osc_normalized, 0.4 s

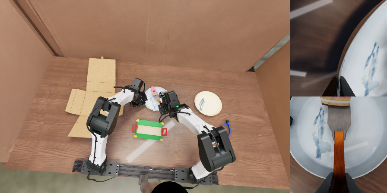R 380 -74 76, 46 22 -86, 43 -90 0, 11. L 418 47 23, 17 -39 -90, 36 -83 43, 4. Camera 17 28 932, 44 2 -90, 8 -100 2

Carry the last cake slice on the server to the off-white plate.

[0.000, -0.003, 0.007, 0.067, -0.130, 0.001, 1.00, 0.000, 0.000, 0.000, 0.000, 0.001, 0.007, 1.00]
